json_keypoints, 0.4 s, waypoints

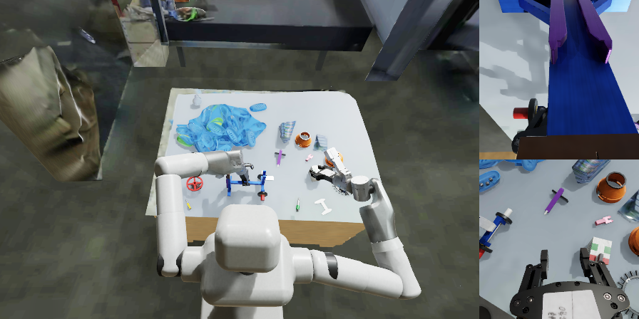R 438 -320 238, 66 38 -64, 50 -87 0, 40. L 449 -14 64, 0 -27 -96, 100 -1 0, 14. Camera -122 19 1243, 51 1 -86, 3 -100 1
{"right": {"points": [358.1, -366.3, 314.8, 422.7, -294.4, 237.6, 452.7, -346.5, 237.6]}, "left": {"points": [448.8, 18.4, 179.3, 465.7, -13.9, 63.7, 431.7, -13.8, 63.7]}}

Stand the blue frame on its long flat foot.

{"right": {"points": [358.3, -366.3, 315.1, 422.9, -294.6, 237.9, 452.8, -346.5, 237.8]}, "left": {"points": [447.5, 18.6, 169.2, 457.1, -13.2, 53.4, 437.1, -13.1, 53.5]}}
